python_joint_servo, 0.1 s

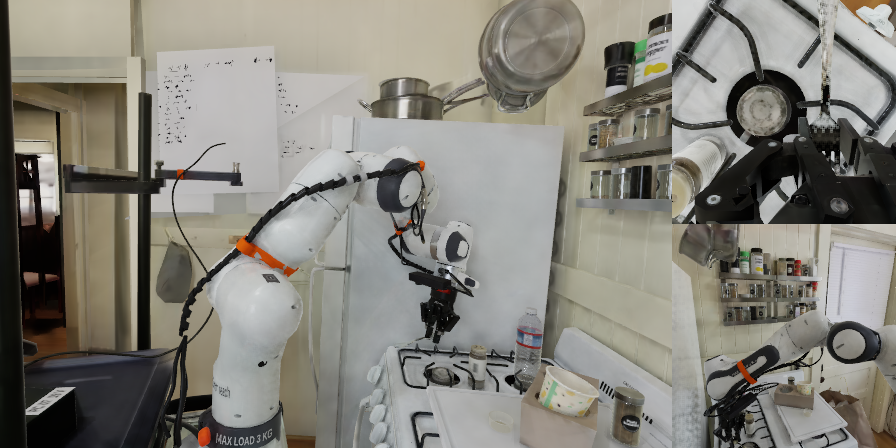R joints 18 37 16 -90 -6 112 17, 538 331 71, -24 -8 -97, -29 96 0, 27. Camera -8 -597 479, 24 97 -8, 97 -24 5
arm.servo_j([0.311, 0.646, 0.272, -1.570, -0.103, 1.949, 0.294])
arm.gripper.move(0.027)

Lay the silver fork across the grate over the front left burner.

arm.servo_j([0.309, 0.676, 0.270, -1.572, -0.108, 1.979, 0.289])
arm.gripper.move(0.000)
